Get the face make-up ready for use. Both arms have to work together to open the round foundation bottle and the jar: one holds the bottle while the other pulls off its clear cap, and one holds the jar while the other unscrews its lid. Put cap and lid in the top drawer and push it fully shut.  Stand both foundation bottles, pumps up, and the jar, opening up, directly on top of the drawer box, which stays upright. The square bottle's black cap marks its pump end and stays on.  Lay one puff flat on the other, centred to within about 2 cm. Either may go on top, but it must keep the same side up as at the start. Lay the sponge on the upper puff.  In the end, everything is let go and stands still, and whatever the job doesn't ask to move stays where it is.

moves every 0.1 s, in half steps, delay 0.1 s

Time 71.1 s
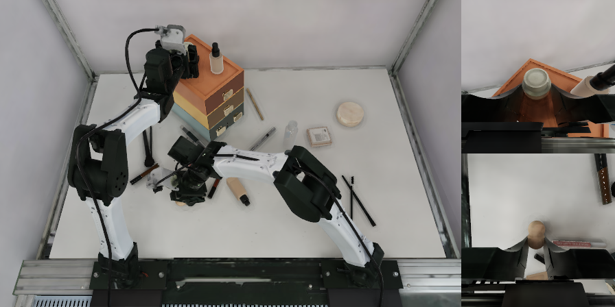C560 R462729345449585486476502597031 L464679440524508597597500476060

R557376498500518486500 L494524497
R598408502502534470500 L494526497
R631432506503552455500 L494526497
R670438507506566443500 L496522499499500501518
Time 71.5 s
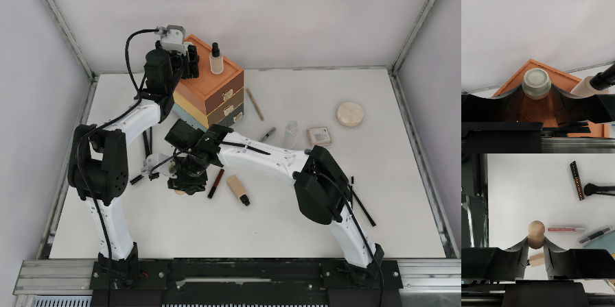C560 R468713346453588494485499599031 L464680440524508597597500476060

R689432508512576441500 L497512500499500501518
R704428511518582441500 L497502500500500500516
R715432508519586439500 L499510499
R715440516519590445500 L493490479496502501500
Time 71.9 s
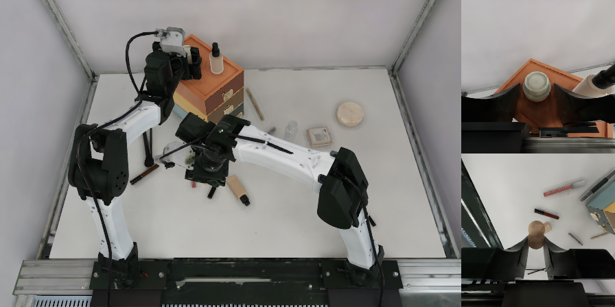C560 R493701349479596516520488597031 L463680440524506597597500476077

R709444522520592449500 L491468459499502501500
R698448539520596463500 L482450425494502503500
R685448549520598472500 L477424397494502503500
R669454567520600486500 L493428387493512513477
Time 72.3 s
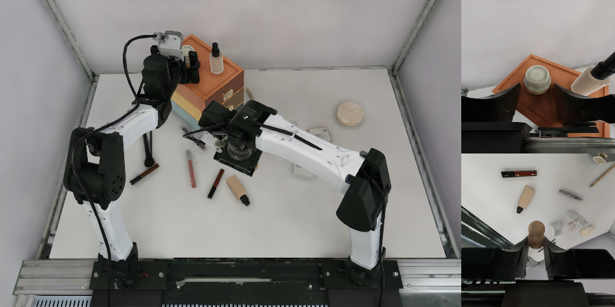C560 R517693357502596529556475579031 L461675431524508597597501475074

R655460578518600496500 L510454390487522524477
R638474598520598509500 L538486396484536541483
R625480613522596517500 L560514396477548554500
R622494619524596519500 L575516390478560563500
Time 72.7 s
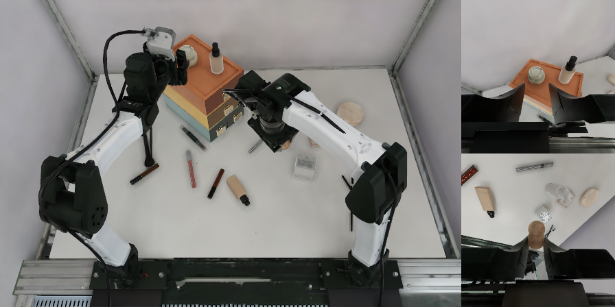C560 R538689373513593534586473542031 L463667418536514592591515462055

R615506623525594520500 L585502383485568568500
R615522617525594517500 L580490379491572568500
R616530610524592516500 L576486375495574566500
R616532604528592514500 L572502371492576566500
